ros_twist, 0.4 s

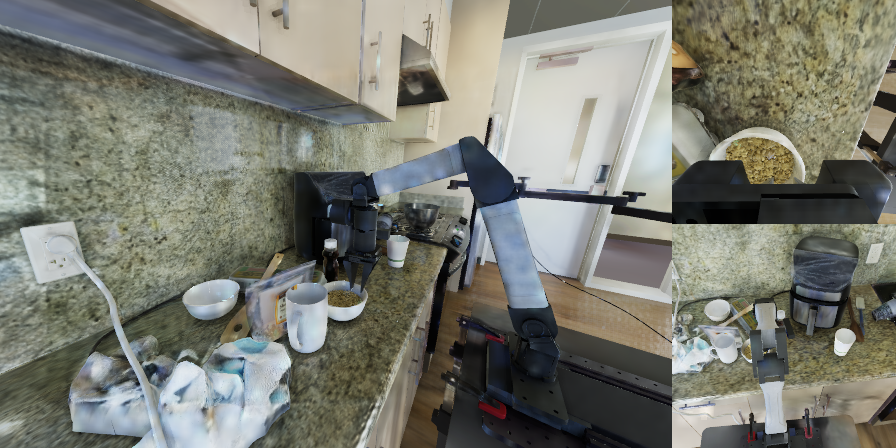R 368 45 87, 0 0 -100, -99 -14 0, 24. Camera 127 526 392, 52 -81 -26, -84 -54 2

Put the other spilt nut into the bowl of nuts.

twist: {linear: {x: -0.152, y: -0.074, z: -0.070}, angular: {x: -0.01, y: -0.03, z: -0.23}}
gripper: {position: 0.025}
